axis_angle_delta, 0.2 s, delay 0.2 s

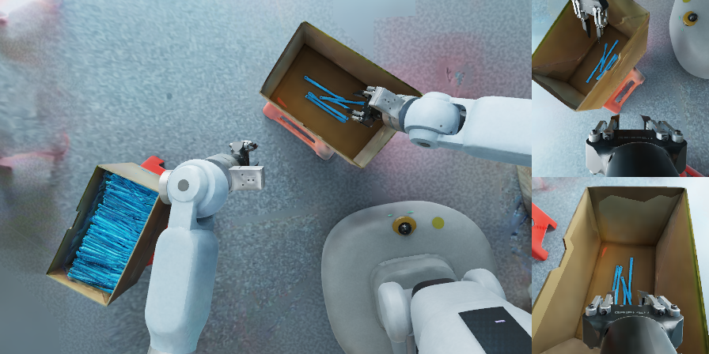R 537 119 476, 27 36 -89, 79 -61 -1, 39. L 455 368 606, 10 -23 -97, -98 16 -14, 36. Camera 478 250 1515, -9 11 -99, -19 -98 -10

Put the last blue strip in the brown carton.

right position: -0.5 -0.5 2.1; rotation: 0.59 -0.81 -0.01 0.7; gripper: 4.0
left position: 0.0 0.0 0.0; rotation: -0.48 0.43 0.76 0.1; gripper: 3.6
